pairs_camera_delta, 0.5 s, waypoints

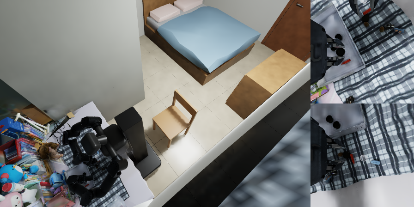R -641 650 1697, 1 54 84, 94 -29 17, 41. L -713 784 1617, -3 49 87, 10 87 -49, 31. Camera 1846, 0 -51 -86

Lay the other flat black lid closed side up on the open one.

R: position x=+3 y=+4 z=+14 rotation rx=+2.5 ry=+0.7 rz=+2.5 grip=+1 | L: position x=-4 y=+6 z=+12 rotation rx=-1.2 ry=+0.6 rz=-2.1 grip=-11
